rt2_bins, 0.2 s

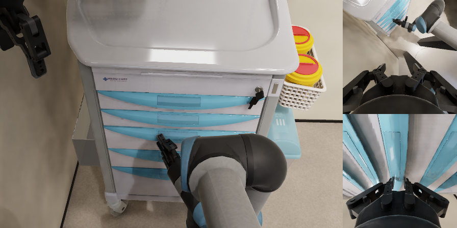R 629 64 -304, 86 50 -2, -2 0 -100, 27. L 326 252 301, -4 1 -100, -67 -75 2, 85. Camera -126 7 703, 66 2 -75, 5 -100 1

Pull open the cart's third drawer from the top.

0 135 128 123 129 130 128 162 128 128 128 128 128 128 0
